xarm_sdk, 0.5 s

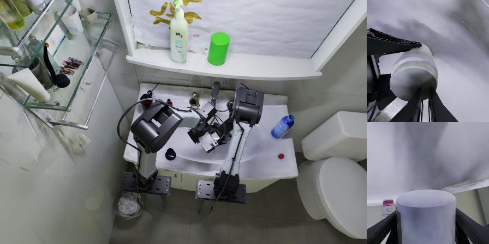R 260 -115 52, -47 62 -63, -84 -54 9, 62. L 247 -74 113, 9 -27 -96, -60 76 -27, 11. Camera -174 -3 1031, 48 3 -88, 10 -100 2
right.set_servo_cartesian([259.7, -115.5, 52.1, 171.7, 50.3, -63.6])
right.set_gripper_position(533)
left.set_servo_cartesian([247.0, -73.7, 113.1, -164.6, -5.2, -143.1])
left.set_gripper_position(94)

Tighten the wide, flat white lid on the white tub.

right.set_servo_cartesian([254.0, -116.0, 55.2, 168.7, 51.1, -66.1])
right.set_gripper_position(176)
left.set_servo_cartesian([245.0, -84.2, 120.8, -162.2, -7.4, -145.0])
left.set_gripper_position(57)
